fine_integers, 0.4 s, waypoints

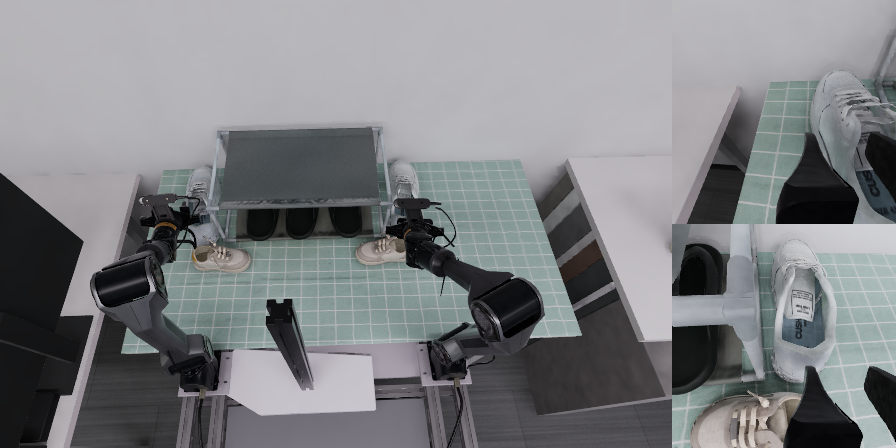R 331 -251 132, 69 -16 -71, -12 -99 10, 42. L 405 401 132, 86 16 -48, 12 -99 -12, 42. Camera -187 -15 1040, 50 -3 -87, -4 -100 1
33061,-25099,13188,27786,-1181,11368,4175,40454,40142,13240,-25713,-589,-14988,4218

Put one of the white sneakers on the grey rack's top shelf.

37885,-29434,13453,27562,-1524,11171,4154,40463,40109,13240,-25711,-589,-14990,4162
